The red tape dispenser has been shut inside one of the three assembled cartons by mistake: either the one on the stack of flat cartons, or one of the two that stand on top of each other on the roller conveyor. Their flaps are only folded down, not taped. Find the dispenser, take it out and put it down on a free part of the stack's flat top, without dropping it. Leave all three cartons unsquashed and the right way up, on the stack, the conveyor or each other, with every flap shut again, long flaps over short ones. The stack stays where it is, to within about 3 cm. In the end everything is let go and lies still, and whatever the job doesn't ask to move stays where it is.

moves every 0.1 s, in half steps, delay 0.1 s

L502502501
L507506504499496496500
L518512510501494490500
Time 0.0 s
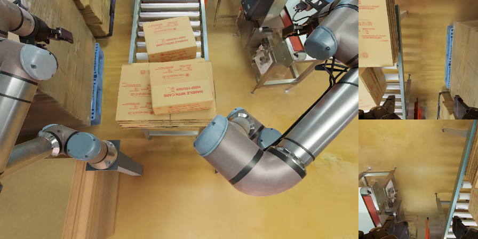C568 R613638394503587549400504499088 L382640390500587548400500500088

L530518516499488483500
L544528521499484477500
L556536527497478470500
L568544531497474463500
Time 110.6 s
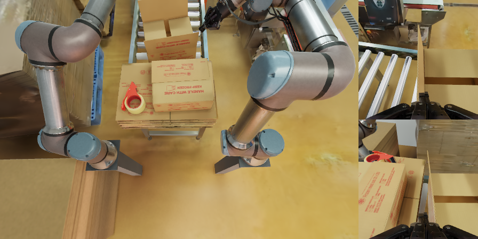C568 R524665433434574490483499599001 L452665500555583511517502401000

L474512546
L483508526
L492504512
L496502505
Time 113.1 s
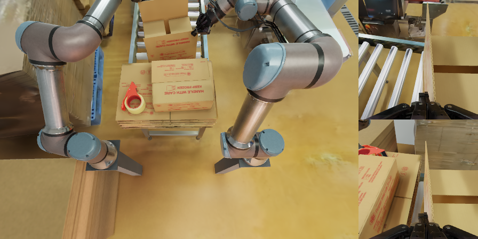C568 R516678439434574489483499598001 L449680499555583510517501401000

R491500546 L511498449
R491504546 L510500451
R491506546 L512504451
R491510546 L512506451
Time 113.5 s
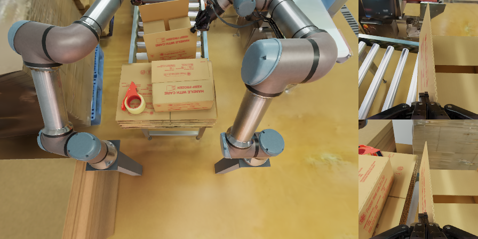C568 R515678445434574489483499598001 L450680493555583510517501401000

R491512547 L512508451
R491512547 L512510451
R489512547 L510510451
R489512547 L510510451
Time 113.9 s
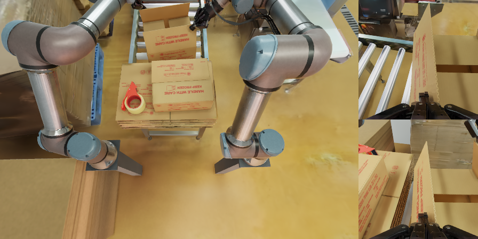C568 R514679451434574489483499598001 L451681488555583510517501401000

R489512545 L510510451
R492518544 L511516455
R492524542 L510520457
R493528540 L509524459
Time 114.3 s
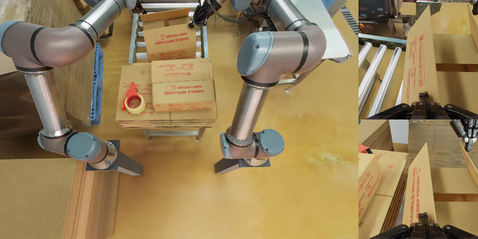C568 R513681456434574489483499598001 L452683482555583510517501401000

R493530540 L509528461
R492532537 L509528461
R492532537 L511530461
R492532537 L511530461
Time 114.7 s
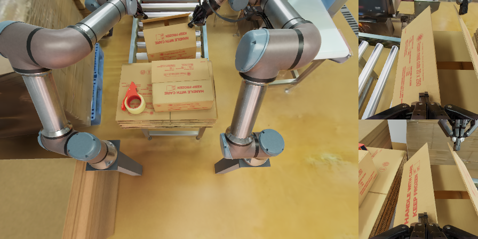C568 R512684461434574489483499598001 L453687478555583510517501401000

R493528534 L509526467
R494530530 L508528471
R496534526 L506532475
R496538524 L508536477
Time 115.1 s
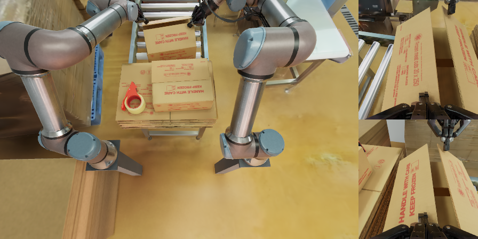C568 R511688465434574489483499598001 L454691474555583510517501401000

R497542522 L507538479
R495544522 L507540479
R495546522 L507542479
R495546522 L507542479
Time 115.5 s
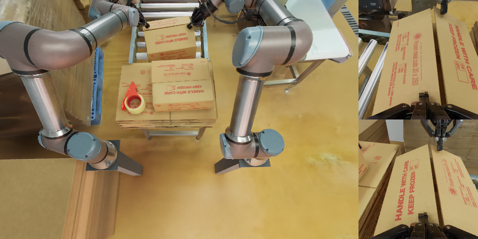C568 R511693467434574489483499598001 L455695472555583510517501401000

R496544520 L507542479
R497540516 L506536483
R498534512 L504532487
R499530510 L503530491
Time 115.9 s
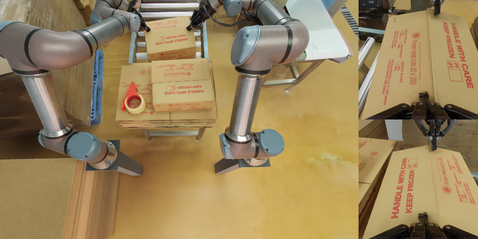C568 R511698469434574489483499598001 L455700469555583511517502401000

R498528506 L503528492
R499526504 L504526495
R499526502 L503524497
R499520502 L503520497
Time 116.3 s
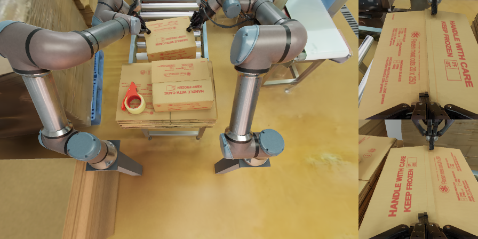C568 R511701470434574489483498598001 L455703469555583511517502401000

R499514502 L503514497
R498508499 L503508497
R498506499 L501506496
R509458497500500500540 L489458496499498502540
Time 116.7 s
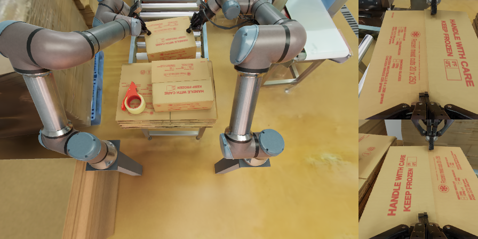C568 R511703471434574489483499598001 L456705469555583511517502401000

R523412495500500500540 L473412497499498502540
R538368494500500500540 L454370497500498500540
R552334494502500501540 L439334501502498501540
R544366496502500501540 L448366499502500501540
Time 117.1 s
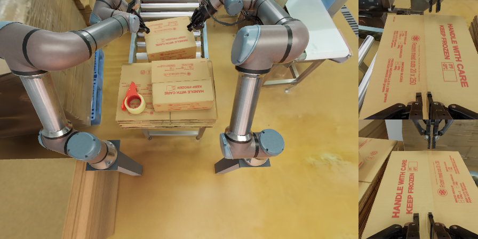C568 R513695470434574489483499598023 L453698468554584510517501402018

R549360493500500500540 L444358498503500499540
R551354494500500500540 L442354497503500499540
R542382495500500500540 L452382499501500498540
R531412496500500500534 L465412499500500500540
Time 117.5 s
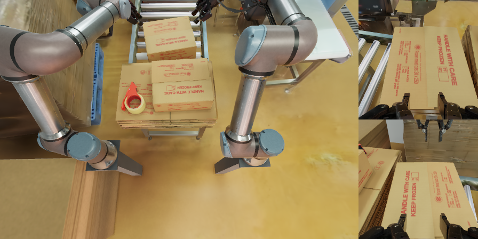C568 R518678470434574489483499598061 L447681468554583511518501402052

R520446498502500501519 L479446499500500500530
R511470497502500501508 L488468498500500500515
R506484500502500501507 L494480500502500501507
R503490499 L496486501503500499505
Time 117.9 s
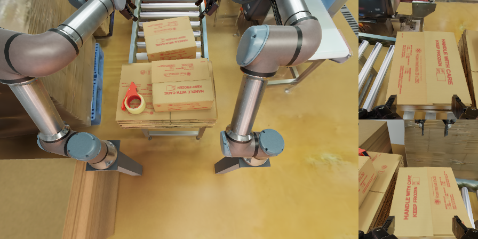C568 R521670469434574489482499598087 L444674468554584511517501402085

R502494501 L498490499
L498494499
hold
hold
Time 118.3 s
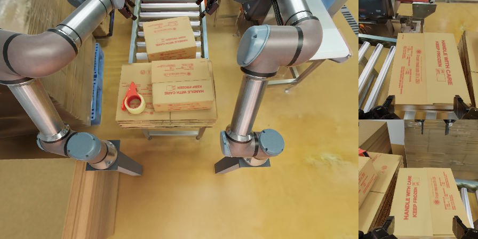C568 R522669469434574489483498598088 L443672468554583511518502402088

L502504501
L502506501
L502504501
L500504500
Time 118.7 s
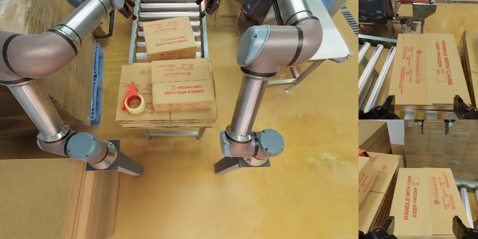C568 R522669469433574490483498598088 L443672468555583512518502402088

L500504500
L500504500
hold
hold
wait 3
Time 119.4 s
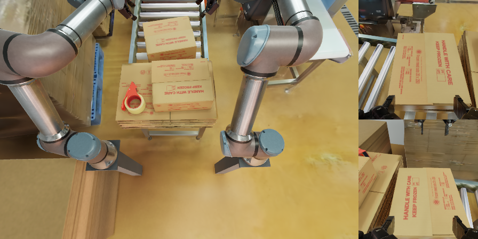C568 R522669469434574490483498598088 L443672468554583511518502402088

hold
hold
hold
hold
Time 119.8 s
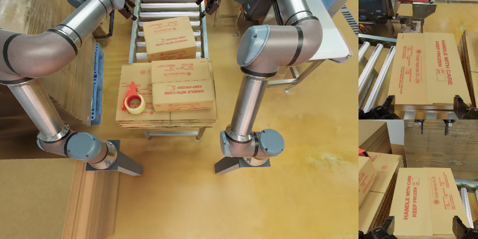C568 R522669469433574489483498598088 L443673468554583511518502402088

hold
hold
hold
hold
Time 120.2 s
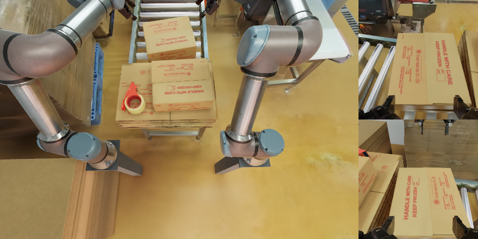C568 R522670469434574489483498598088 L443673468554583511518502402088

hold
hold
hold
hold
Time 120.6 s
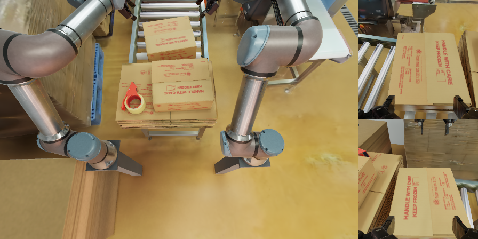C568 R522670469434574489483498598088 L443673468554583511518502402088

done
